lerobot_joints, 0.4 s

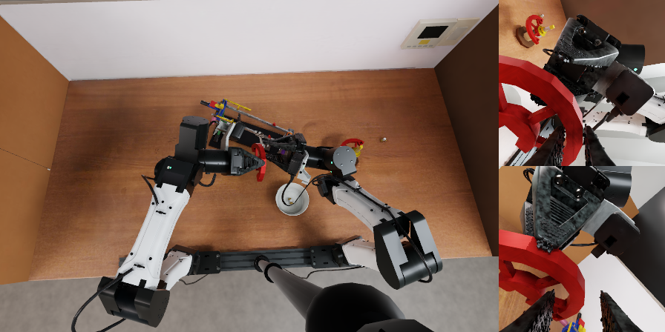R joints 17 83 34 68 -61 -31, 281 -4 314, 17 97 14, 65 -22 73, 33. L joints -17 74 66 -40 64 -29, 240 18 325, 2 -95 -32, -29 -31 91, 12. Camera 29 56 949, 31 -2 -95, -5 -100 0
{"right_j1.pos": 17.2, "right_j2.pos": 83.3, "right_j3.pos": 33.7, "right_j4.pos": 67.7, "right_j5.pos": -61.5, "right_j6.pos": -31.5, "right_grip.pos": 38, "left_j1.pos": -16.7, "left_j2.pos": 73.8, "left_j3.pos": 66.3, "left_j4.pos": -39.6, "left_j5.pos": 64.3, "left_j6.pos": -28.7, "left_grip.pos": 14}

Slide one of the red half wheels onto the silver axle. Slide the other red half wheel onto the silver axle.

{"right_j1.pos": 18.4, "right_j2.pos": 84.6, "right_j3.pos": 34.8, "right_j4.pos": 66.7, "right_j5.pos": -59.9, "right_j6.pos": -32.3, "right_grip.pos": 39, "left_j1.pos": -16.7, "left_j2.pos": 73.6, "left_j3.pos": 66.3, "left_j4.pos": -39.6, "left_j5.pos": 64.2, "left_j6.pos": -28.7, "left_grip.pos": 0}
